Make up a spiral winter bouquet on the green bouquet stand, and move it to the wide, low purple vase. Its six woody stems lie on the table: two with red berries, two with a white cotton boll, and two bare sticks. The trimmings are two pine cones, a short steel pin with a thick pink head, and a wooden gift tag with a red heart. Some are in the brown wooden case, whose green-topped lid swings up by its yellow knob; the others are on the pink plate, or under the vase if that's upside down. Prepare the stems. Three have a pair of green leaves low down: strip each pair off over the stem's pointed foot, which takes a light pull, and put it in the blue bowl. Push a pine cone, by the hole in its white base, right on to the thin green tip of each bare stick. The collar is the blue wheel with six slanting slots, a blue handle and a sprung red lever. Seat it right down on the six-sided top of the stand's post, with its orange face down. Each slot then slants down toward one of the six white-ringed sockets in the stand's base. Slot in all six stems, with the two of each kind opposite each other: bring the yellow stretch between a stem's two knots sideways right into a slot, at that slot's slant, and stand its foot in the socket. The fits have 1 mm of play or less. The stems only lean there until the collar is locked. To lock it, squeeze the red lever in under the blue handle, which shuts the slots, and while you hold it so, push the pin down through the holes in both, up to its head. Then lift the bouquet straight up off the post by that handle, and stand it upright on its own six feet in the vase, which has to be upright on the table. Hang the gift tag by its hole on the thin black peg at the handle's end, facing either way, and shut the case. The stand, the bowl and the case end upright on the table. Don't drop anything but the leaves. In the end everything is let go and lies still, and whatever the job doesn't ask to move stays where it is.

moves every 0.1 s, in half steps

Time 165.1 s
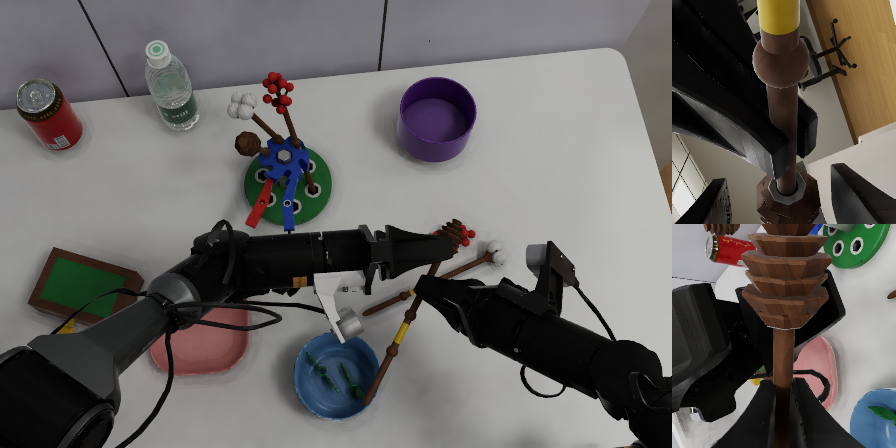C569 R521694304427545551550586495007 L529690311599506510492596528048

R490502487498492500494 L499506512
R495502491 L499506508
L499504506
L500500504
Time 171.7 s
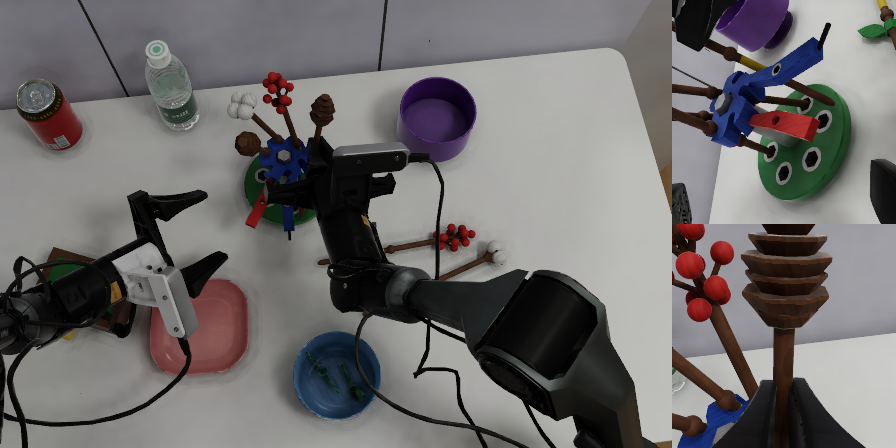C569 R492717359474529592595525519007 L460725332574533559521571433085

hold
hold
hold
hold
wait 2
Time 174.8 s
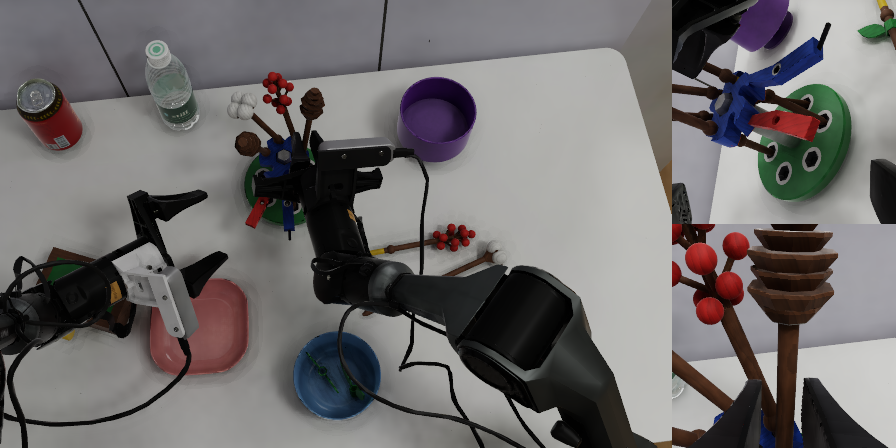C569 R488719362476529593596524517019 L460725332574533559521571433085

hold
hold
hold
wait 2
R503494492
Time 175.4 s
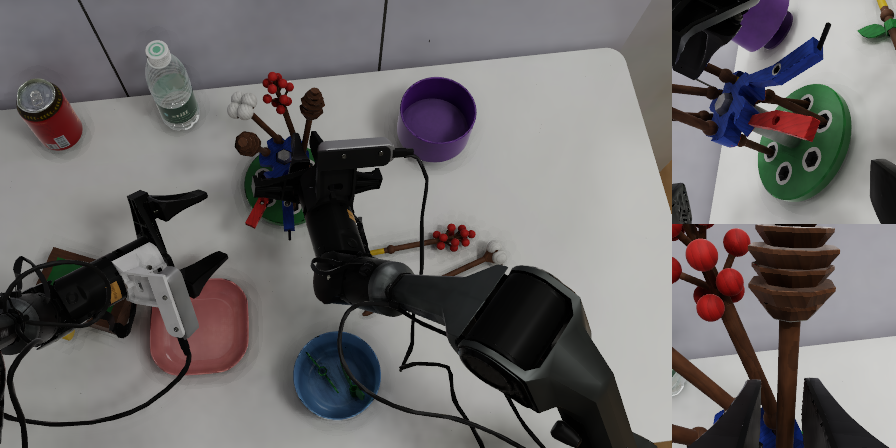C569 R488719362476529593596523517019 L460725332574533559521571433085

R506490485502502502500
R509486473
R510478463502500504500
R506482464493496509511
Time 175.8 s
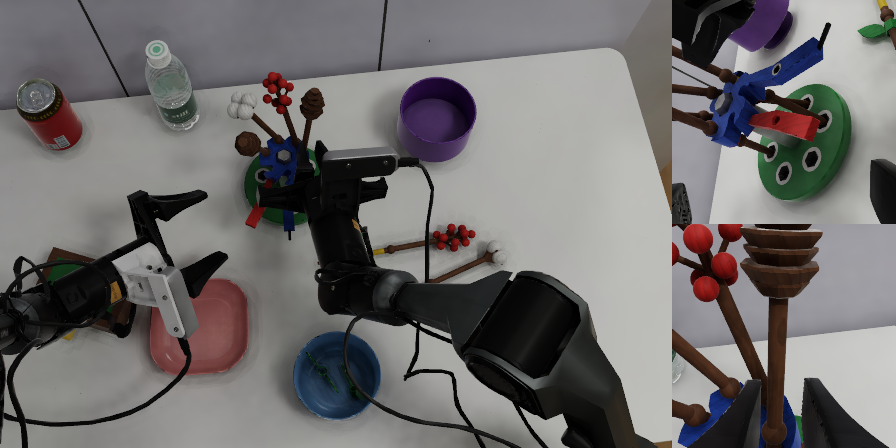C569 R490719358476531592596523517022 L460725332574533559521571433085

R504490470484494514511
R498498484473492521506
R493506491467488524500
R497504496462488528500
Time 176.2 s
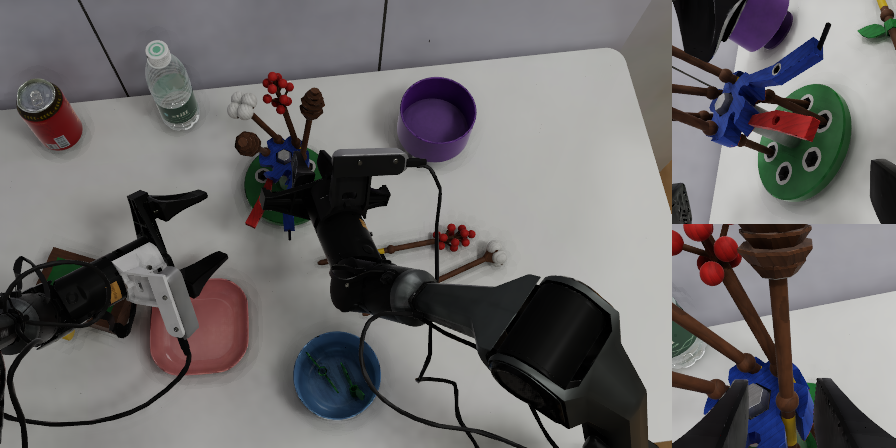C569 R490720355469541586592536517030 L460725332574533559521571433085

R498500496462488528500
R505492491462488528500
R511486489462490528500
R523476493462494528500
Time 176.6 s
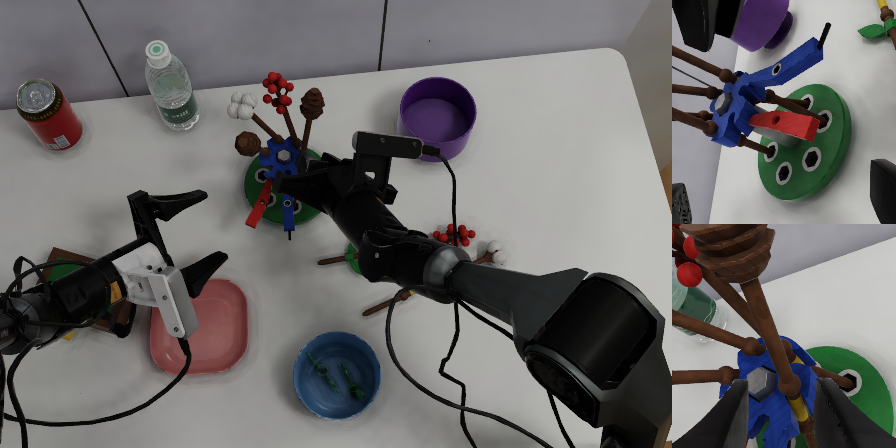C569 R491719355458553574584553511030 L460725332574533559521571433085

R533472496462500528500
R542472501463506526500
R546474503465510526500
R545480507465514524500
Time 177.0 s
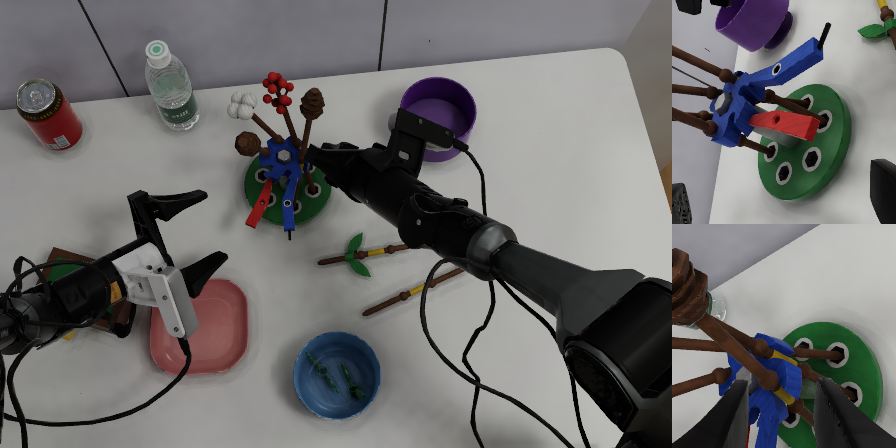C569 R499717355453562563576564494030 L460725332574533559521571433085

R545484507465518524500
R546496503461520522500
R547506498459520519500
R548520488458518513500
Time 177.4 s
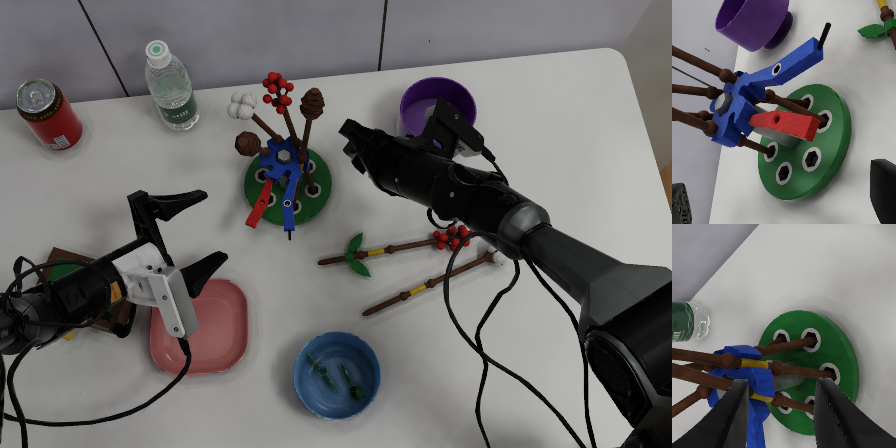C569 R507719355453570554566568469030 L460725332574533559521571433085

R549532482459514507500
R552540472457514503500
R552546466456512499500
R537534474470508498500
